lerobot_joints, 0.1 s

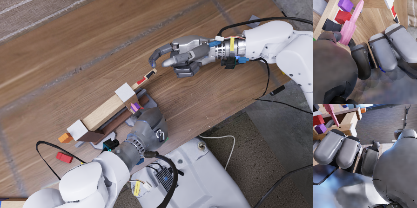R joints -41 -33 0 -99 43 -47 47, 544 -108 314, -8 94 34, -53 -33 78, 36, tips -24 -141 237, -20 -181 236, -4 -138 138, 19 -142 130, 32 -145 124. L joints 2 53 64 -120 65 -42 -18, 456 -13 178, 51 4 -86, 14 -99 4, 14, tips -44 154 225, -43 175 226, -18 138 131, 4 142 127, 22 144 123. Camera 386 2 768, 18 -11 -98, -54 -84 0
{"right_j1.pos": -40.9, "right_j2.pos": -33.1, "right_j3.pos": -0.1, "right_j4.pos": -99.1, "right_j5.pos": 43.2, "right_j6.pos": -46.7, "right_j7.pos": 47.3, "right_grip.pos": 38, "right_thumb_x.pos": -23.9, "right_thumb_y.pos": -140.8, "right_thumb_z.pos": 237.0, "right_index_x.pos": -20.0, "right_index_y.pos": -181.1, "right_index_z.pos": 236.1, "right_middle_x.pos": -4.0, "right_middle_y.pos": -138.1, "right_middle_z.pos": 138.4, "right_ring_x.pos": 18.7, "right_ring_y.pos": -141.9, "right_ring_z.pos": 130.0, "right_little_x.pos": 32.5, "right_little_y.pos": -145.1, "right_little_z.pos": 123.9, "left_j1.pos": 1.9, "left_j2.pos": 53.1, "left_j3.pos": 63.7, "left_j4.pos": -120.5, "left_j5.pos": 65.2, "left_j6.pos": -42.3, "left_j7.pos": -18.4, "left_grip.pos": 15, "left_thumb_x.pos": -44.2, "left_thumb_y.pos": 154.5, "left_thumb_z.pos": 225.4, "left_index_x.pos": -43.0, "left_index_y.pos": 175.0, "left_index_z.pos": 226.5, "left_middle_x.pos": -18.4, "left_middle_y.pos": 138.3, "left_middle_z.pos": 130.6, "left_ring_x.pos": 4.3, "left_ring_y.pos": 141.9, "left_ring_z.pos": 127.0, "left_little_x.pos": 22.4, "left_little_y.pos": 144.5, "left_little_z.pos": 123.3}

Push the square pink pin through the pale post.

{"right_j1.pos": -40.9, "right_j2.pos": -33.1, "right_j3.pos": -0.1, "right_j4.pos": -99.1, "right_j5.pos": 43.2, "right_j6.pos": -46.7, "right_j7.pos": 47.3, "right_grip.pos": 40, "right_thumb_x.pos": -23.8, "right_thumb_y.pos": -141.1, "right_thumb_z.pos": 236.9, "right_index_x.pos": -19.8, "right_index_y.pos": -180.6, "right_index_z.pos": 235.9, "right_middle_x.pos": -4.0, "right_middle_y.pos": -138.1, "right_middle_z.pos": 138.4, "right_ring_x.pos": 18.6, "right_ring_y.pos": -141.9, "right_ring_z.pos": 130.0, "right_little_x.pos": 32.5, "right_little_y.pos": -145.1, "right_little_z.pos": 123.9, "left_j1.pos": 2.4, "left_j2.pos": 53.8, "left_j3.pos": 63.3, "left_j4.pos": -121.0, "left_j5.pos": 66.7, "left_j6.pos": -41.8, "left_j7.pos": -17.3, "left_grip.pos": 0, "left_thumb_x.pos": -44.3, "left_thumb_y.pos": 154.4, "left_thumb_z.pos": 225.4, "left_index_x.pos": -43.0, "left_index_y.pos": 175.0, "left_index_z.pos": 226.4, "left_middle_x.pos": -18.4, "left_middle_y.pos": 138.3, "left_middle_z.pos": 130.6, "left_ring_x.pos": 4.3, "left_ring_y.pos": 141.9, "left_ring_z.pos": 127.0, "left_little_x.pos": 22.3, "left_little_y.pos": 144.7, "left_little_z.pos": 123.1}
